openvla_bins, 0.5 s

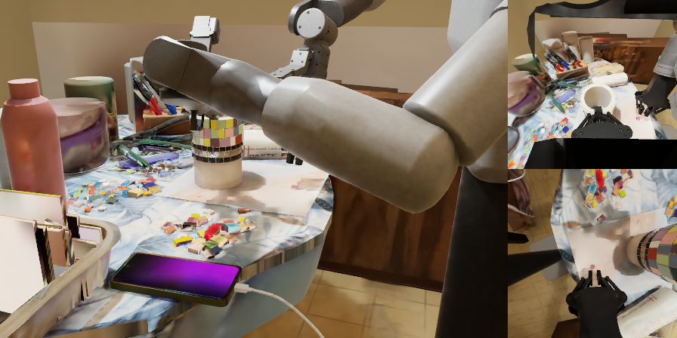R 79 -18 935, -18 98 5, -86 -18 47, 11. L -78 -104 895, 6 7 100, 100 4 -7, 0. Camera 370, 0 -94 -35

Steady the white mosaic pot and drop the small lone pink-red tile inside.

129 140 129 136 121 120 88 128 128 128 128 128 128 0
